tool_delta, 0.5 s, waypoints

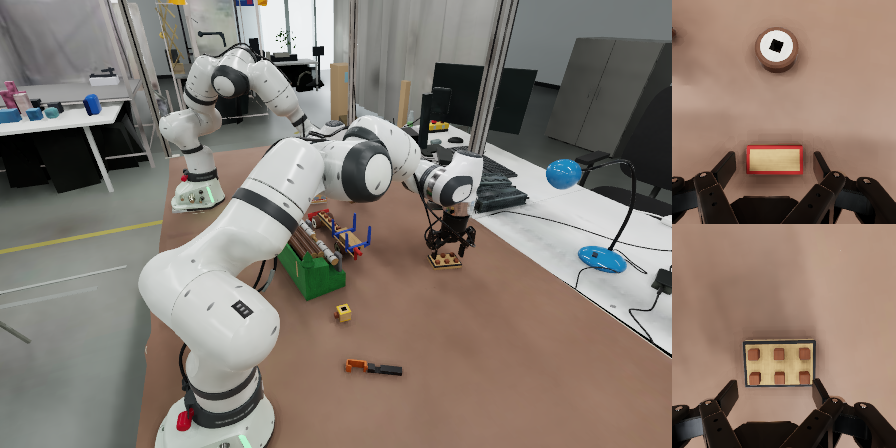R 362 673 868, 0 100 -1, 99 0 13, 87. L 64 699 1340, 22 97 13, 52 -1 -85, 87. Camera 716, 0 53 85, 100 0 0

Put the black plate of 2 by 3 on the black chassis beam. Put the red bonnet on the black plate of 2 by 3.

R501504519500501500500 L500500500500500500499
